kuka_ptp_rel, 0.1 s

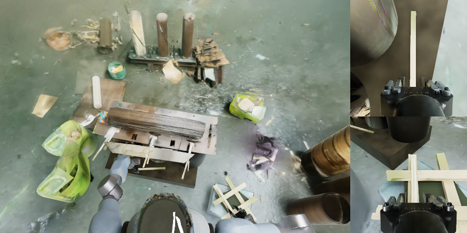R joints -46 26 -77 70 62 41 8, 170 -403 231, 55 32 -77, 50 -86 0, 40. L joints 24 -75 21 -12 24 -14 40, 451 263 128, 8 -25 -96, -100 -7 -6, 42. Camera 31 -25 1736, 49 1 -87, 2 -100 0

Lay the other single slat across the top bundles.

R: GRIP(41.3)
L: PTP_REL {A1 -0.35, A2 -0.48, A3 0.08, A4 1.16, A5 0.07, A6 -0.46, A7 -0.29}
L: GRIP(41.1)
